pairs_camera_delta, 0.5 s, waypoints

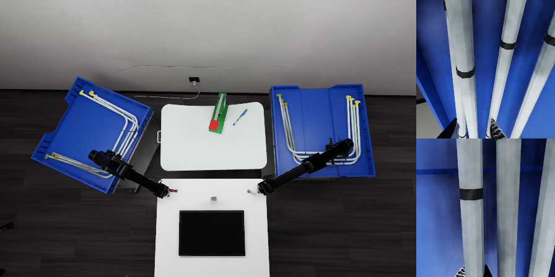R 808 98 1719, 6 21 98, -1 98 -21, 13. L -609 108 1696, 13 -14 98, -91 -41 6, 25. Camera 1712, -2 -20 -98

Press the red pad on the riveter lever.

R: position x=-3 y=+0 z=-21 rotation rx=+0.2 ry=-0.9 rz=-0.5 grip=-13 | L: position x=+40 y=-11 z=-94 rotation rx=-2.2 ry=+1.4 rz=-0.6 grip=+1
